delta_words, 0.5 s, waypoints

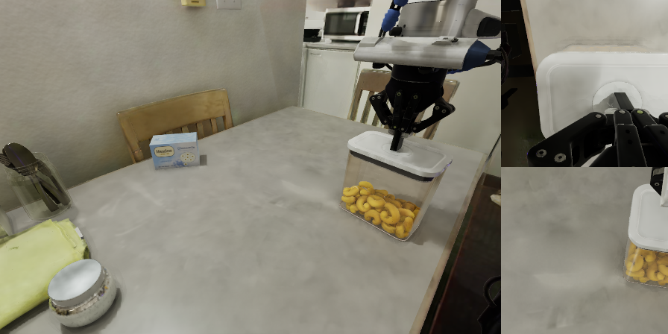R 266 201 413, 0 100 -2, -63 2 77, 0. Camera 374, -1 51 86, 100 2 0

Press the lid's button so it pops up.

R right 4 down 18 away 1 tipaway 1 ccw 1
